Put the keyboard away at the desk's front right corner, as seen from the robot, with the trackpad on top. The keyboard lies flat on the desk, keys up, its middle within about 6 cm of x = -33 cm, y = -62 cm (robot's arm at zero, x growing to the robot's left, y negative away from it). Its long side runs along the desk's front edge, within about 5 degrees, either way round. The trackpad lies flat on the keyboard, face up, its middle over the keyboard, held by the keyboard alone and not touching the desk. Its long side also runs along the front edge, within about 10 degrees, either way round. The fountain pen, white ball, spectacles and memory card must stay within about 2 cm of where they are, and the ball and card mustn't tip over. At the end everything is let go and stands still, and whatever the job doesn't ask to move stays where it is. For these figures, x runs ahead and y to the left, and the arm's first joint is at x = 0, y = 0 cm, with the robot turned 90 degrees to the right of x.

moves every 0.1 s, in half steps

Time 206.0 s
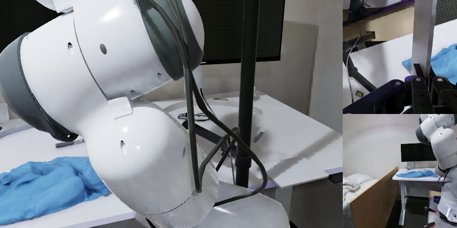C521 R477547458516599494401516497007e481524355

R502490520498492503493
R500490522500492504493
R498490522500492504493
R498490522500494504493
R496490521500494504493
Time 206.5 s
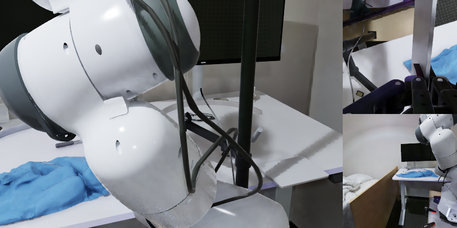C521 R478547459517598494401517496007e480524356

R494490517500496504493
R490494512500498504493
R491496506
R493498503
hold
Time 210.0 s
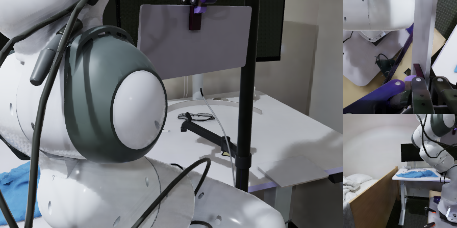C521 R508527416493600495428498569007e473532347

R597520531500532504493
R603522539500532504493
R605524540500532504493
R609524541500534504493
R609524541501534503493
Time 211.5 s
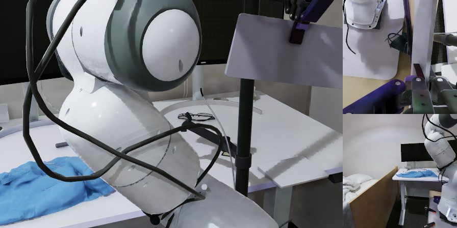C521 R555535433484599503481494598007e485519366

R606516541499532502493
R608518543499530502493e573472534
R606520546499528502493e576474534
R599520546499524502493
R593526552498516499493
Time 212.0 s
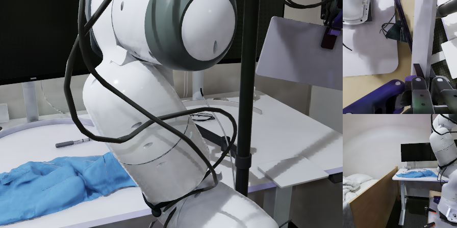C521 R572539439483598507500493600007e495514372

R588530559499510497493
R583532563499506497493
R578538568500500496493
R573542572500494496493
R564542571500490496493
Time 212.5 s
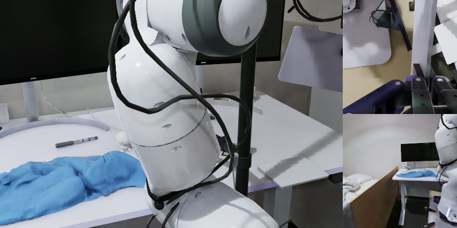C521 R585545449484598508503492600007e504512378

R556546576502480494493
R554548579503474492493
R551550580503470492493
R548554580503468492493
R547556582504466490493
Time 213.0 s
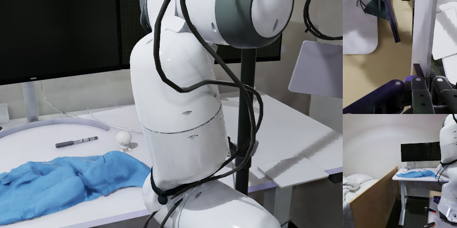C521 R593554462485599508491490599007e512512384

R544556580504466490493
R537558583505468492493
R534558585508470491493
R528556582510472492493
R520558584515476495493
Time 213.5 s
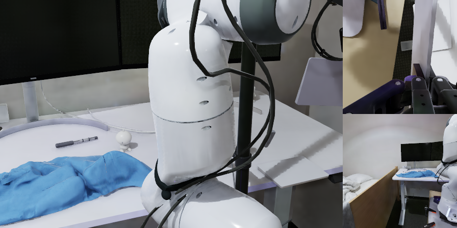C521 R599563476488599511476487596007e518512390

R514562587517480499493
R507564585519482500493
R499570584522484500493
R490574586523486501493
R486570579525490502493
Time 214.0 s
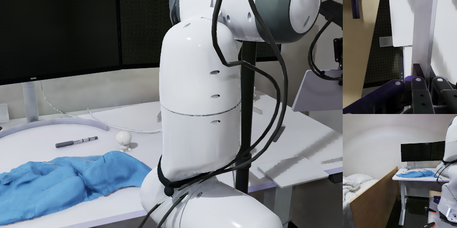C521 R601573491486597522470475592007e522513395

R481570578527492503493
R480570577527494503493
R480568573527494503493
R477572573527494503493
R476572575527494503493
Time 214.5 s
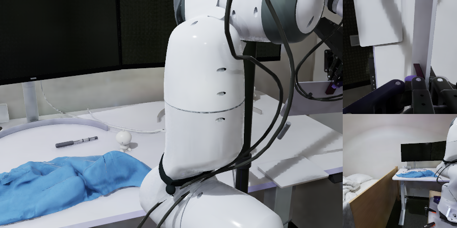C521 R599583505482591538471459586007e524513398

R477570570525494502493
R481554549519494500493
R483548541515496498493
R484540537514496500493
R484538537514496500493
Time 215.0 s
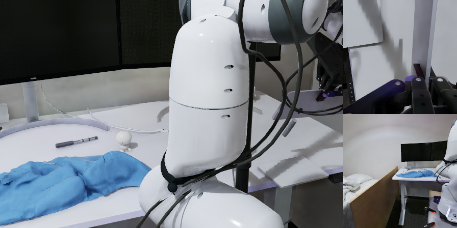C521 R598590515479586548472448581007e527514401

R484536533513496499493
R485536528511496498493
R485532524509496496493
R485530519508496495493
R485528519507496497493
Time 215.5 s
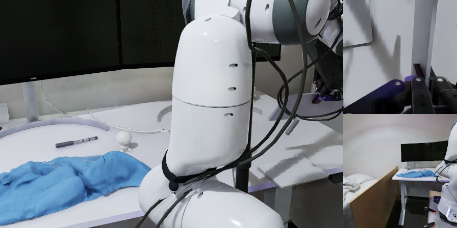C521 R597594519478582552473443578007e528515403

R485528516507496497493
R485528516507496497493
R487526513505496496493
R487522509505496496493
R488518504503496495493
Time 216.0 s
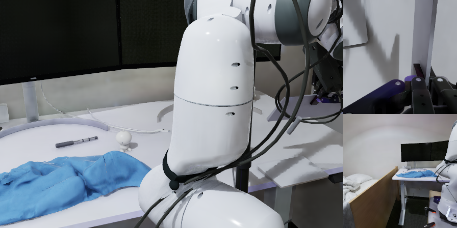C521 R597595521478581554473441576007e529515404

R487516501503496495493
R487516501
R487516501
R488516500
R489510498
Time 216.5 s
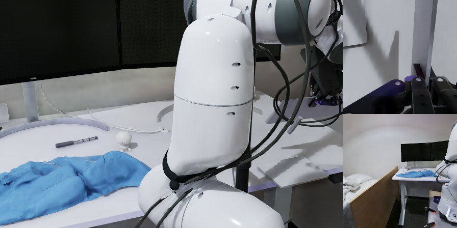C521 R596597522478581555471441575007e529515404

R495502497
R498496496
R498494496
R498494496
R499496497
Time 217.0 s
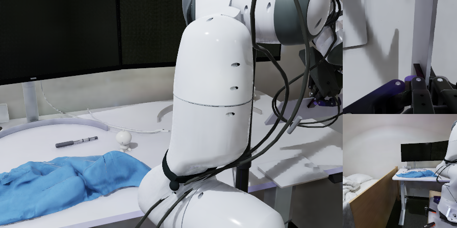C521 R595597522478581555470441575007e528515404

hold
hold
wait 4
R492518521503502502493
R483534541505502503493
R473552561508500503493
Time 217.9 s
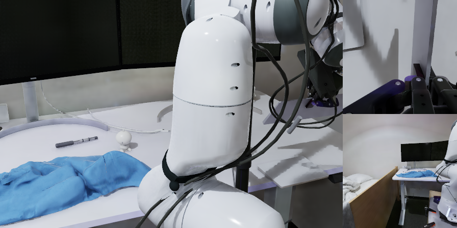C521 R594599524478579557472439574007e528515404

R469566575510498504493
R478554562508498503493
R482556562508498503493
R481554566508498503493
R486538555506498502493
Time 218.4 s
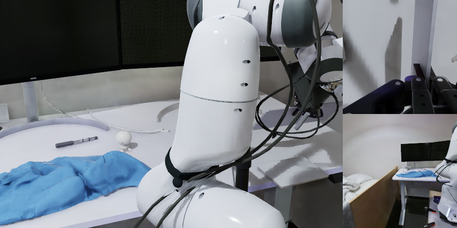C521 R588609533476576561473435571007e531518410

R484540559506498502493
R489536559506498502493
R492530557506498502493
R495530553
R498530551
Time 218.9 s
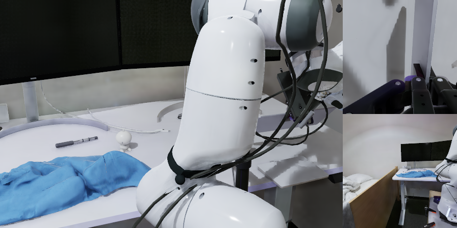C521 R585615539475574562474433570007e533520414

R499528547
R500520540
R501518539
R502514537
R501514536
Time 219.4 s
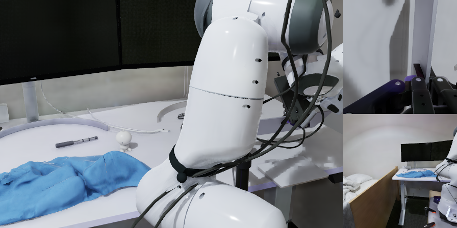C521 R584619542475574562474433569007e535522417

R501516536
R499518535
R500516533
R502510530
R503506528
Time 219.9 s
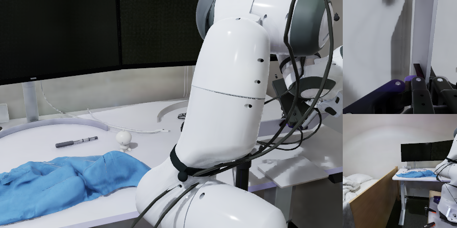C521 R583621544475574562474433570007e535523419

R504502527
R504502524
R504502524
R503504521
R502504515
